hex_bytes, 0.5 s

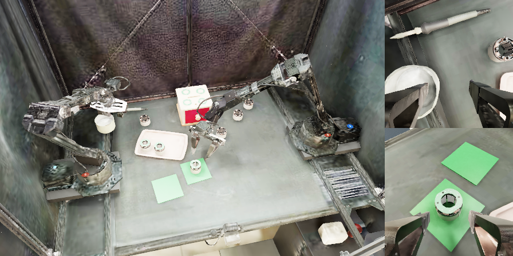R 31 970 707, -37 68 -64, -86 1 51, 52. L -338 941 902, 7 93 37, 98 0 -18, 53. Camera 1040, 0 75 66, 100 0 0

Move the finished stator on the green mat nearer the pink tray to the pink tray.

7E38028FA800800800000800800800800800800000
